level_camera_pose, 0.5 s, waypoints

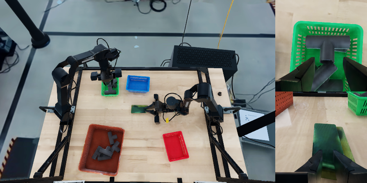R 52 1005 349, -96 28 2, 2 -1 100, 13. L -186 931 502, 6 92 -38, -99 1 -14, 35. Camera 1031, 0 90 43, 100 0 0
R513751337404528502502499600013 L453733375506592462401501486035

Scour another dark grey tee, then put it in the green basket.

R513752337405532502502499600012 L447723383519596481425501434045
